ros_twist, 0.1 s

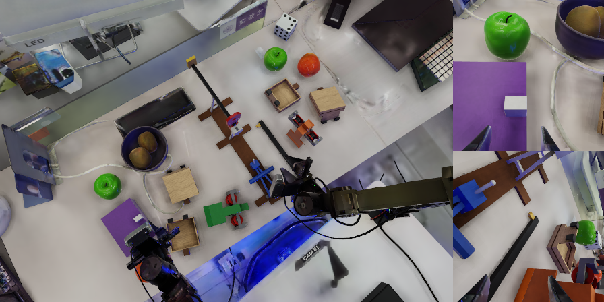R 305 -114 88, 86 -13 -50, 38 -49 78, 43. L 426 333 85, 87 -3 -50, -3 -100 0, 40. Camera 277 158 1062, 17 -16 -97, -63 -77 1

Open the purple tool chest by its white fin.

right_twist: {linear: {x: -0.051, y: -0.021, z: -0.038}, angular: {x: 0.62, y: -0.08, z: -0.32}}
right_gripper: {position: 0.037}
left_twist: {linear: {x: 0.000, y: 0.000, z: 0.000}, angular: {x: 0.00, y: 0.00, z: 0.00}}
left_gripper: {position: 0.038}
